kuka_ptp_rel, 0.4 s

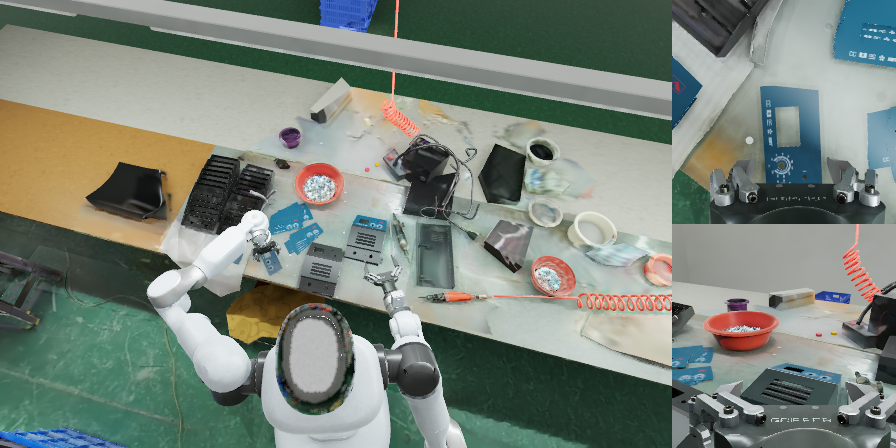R joints -105 72 31 128 12 -14 -1, 422 -215 154, 95 16 -27, 17 -98 2, 102. L joints 6 -45 49 -81 -155 30 -77, 504 229 20, 0 1 -100, 36 -93 0, 74. Camera -82 -32 1408, 47 -2 -88, -6 -100 -1

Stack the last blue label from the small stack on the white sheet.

L: PTP_REL {A1 -2.01, A2 -0.04, A3 4.18, A4 0.38, A5 -0.60, A6 -0.73, A7 2.60}
L: GRIP(74.6)
